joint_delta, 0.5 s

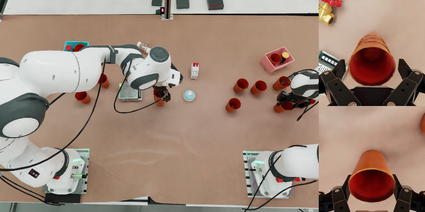R joints 2 -3 -23 -160 -2 147 1, 305 -643 60, -16 6 -98, -35 -94 0, 68. L joints -31 19 -23 -116 11 133 -8, 345 43 144, 0 0 -100, -82 -58 0, 88. Camera -39 29 1061, 32 2 -95, 1 -100 -1

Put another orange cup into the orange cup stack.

R531346564475472387559460 L547408508483442433499460
